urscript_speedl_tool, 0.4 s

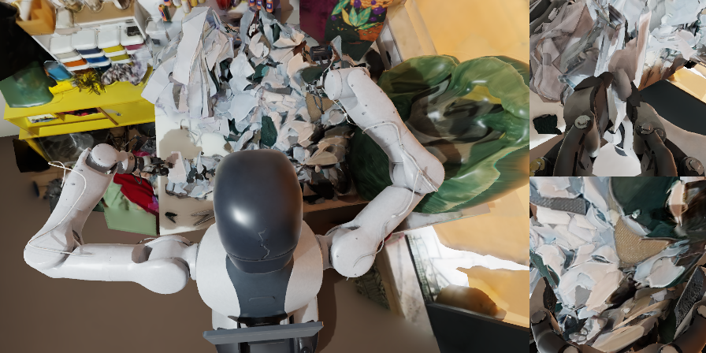R 189 812 595, -13 81 57, 98 2 20, 121. L -392 1009 365, 62 76 19, 73 -65 23, 12. Camera 1176, -1 95 30, 100 1 0

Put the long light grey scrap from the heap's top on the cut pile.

speedl(in_tool([0.000, 0.000, 0.000, 0.00, 0.00, 0.00]), a=5) # right
rq_move(0) # right
speedl(in_tool([0.008, -0.042, 0.019, 0.00, 0.00, 0.01]), a=5) # left
rq_move(188) # left
